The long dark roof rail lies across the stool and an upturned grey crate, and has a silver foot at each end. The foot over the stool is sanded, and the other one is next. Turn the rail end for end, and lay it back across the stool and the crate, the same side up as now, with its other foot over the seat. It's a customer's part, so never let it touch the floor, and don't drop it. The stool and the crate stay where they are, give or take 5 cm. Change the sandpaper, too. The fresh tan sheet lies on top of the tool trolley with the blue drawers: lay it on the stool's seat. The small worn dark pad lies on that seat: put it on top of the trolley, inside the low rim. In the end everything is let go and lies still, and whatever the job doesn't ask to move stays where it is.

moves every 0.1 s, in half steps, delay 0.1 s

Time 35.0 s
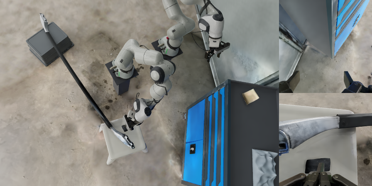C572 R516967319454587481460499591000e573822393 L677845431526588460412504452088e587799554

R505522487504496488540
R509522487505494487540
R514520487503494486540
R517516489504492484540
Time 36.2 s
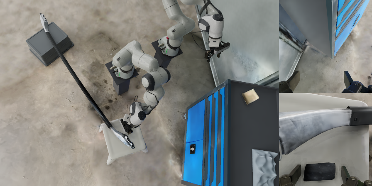C572 R514977315464592485456497590081e561823380 L677845431526588460412504452088e587799554

R512514495498496495500
R508516493
R506514492
R508512493
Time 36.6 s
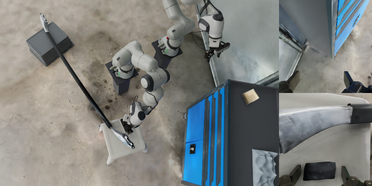C572 R514978315465593485456498590081e560823379 L677845431526588460412504452088e587799554

R510508494
R512508495
R512508495498496499473
R512508495498496499473
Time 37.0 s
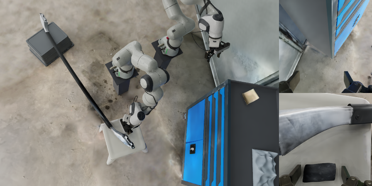C572 R514978315465593485455498589080e560823378 L677845431526588460412504452088e587799554

R511508497498496499473
R503512508502498501488
R500514513502500501493
R500514513502500501493
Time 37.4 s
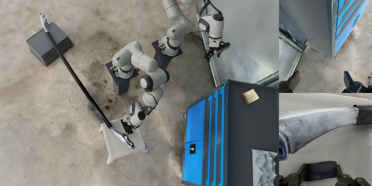C572 R515977313466593483454500589061e560823379 L677845431526588460412504452088e587799554

R500514513502500501493
R500514513
R500514513
R500514513
R500514513
R500514513
R500514513
R500514513
R500514513
R500514513
R500514513
R500514513
R500514513
R500514513
R500514513
R500514513
R500514513
R500514513
R510496516504498500490
R521478520
R544452520504494497490
R568424521505490496490
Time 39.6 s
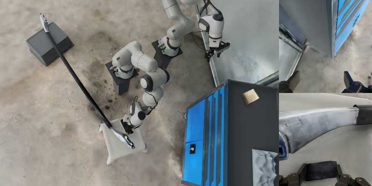C572 R516977313466592482453500588061e561821380 L677845431526588460412504452088e587799554

R598388515506482492490
R618358511508478488490
R634342506510470485490
R642336504512466481490
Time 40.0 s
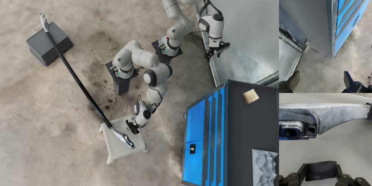C572 R532964310471593478443501582061e563812388 L677845431526588460412504452088e587799554

R641340501511464479490
R636344498511462479490
R632348496510460480490
R630348493510458480490
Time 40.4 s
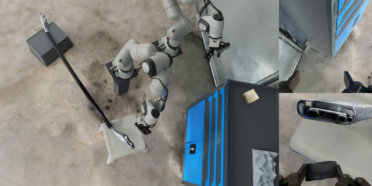C572 R555943306484596477427505569061e557797399 L677845431526588460412504452088e587799554

R630346488509456482490
R629342486506456483490
R626338486506456485490
R626336491505458487490
